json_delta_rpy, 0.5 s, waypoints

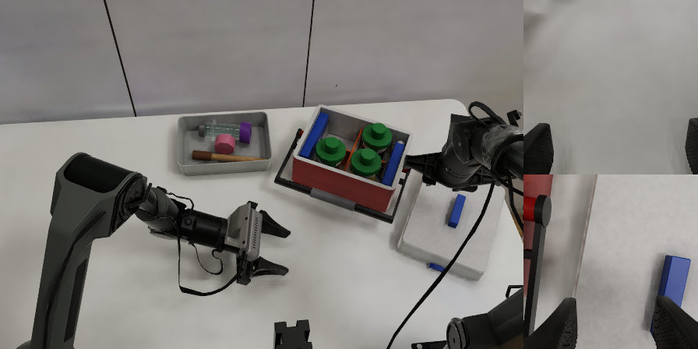R 311 -358 126, 31 -13 -94, -35 -94 1, 40. L 246 -53 36, -16 -89 -42, -98 18 1, 71. Camera -211 34 919, 58 -6 -81, -10 -99 0

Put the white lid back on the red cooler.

{"right": {"position": {"x": -39.6, "y": -32.4, "z": -13.0}, "rotation": {"roll": -0.6, "pitch": -2.5, "yaw": -10.7}}, "left": {"position": {"x": 0.0, "y": 0.0, "z": -0.1}, "grip": 0.72}}
